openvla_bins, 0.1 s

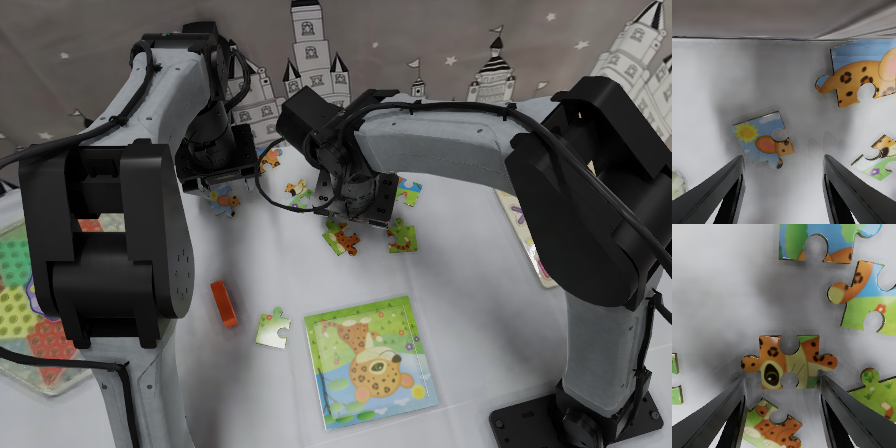R 29 -19 754, 5 27 96, 97 21 -11, 53. L -155 -55 749, 1 45 89, 97 -22 10, 56. Camera 684, 0 -44 -90

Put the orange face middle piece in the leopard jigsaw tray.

128 128 128 128 128 128 139 127 130 130 128 125 121 146
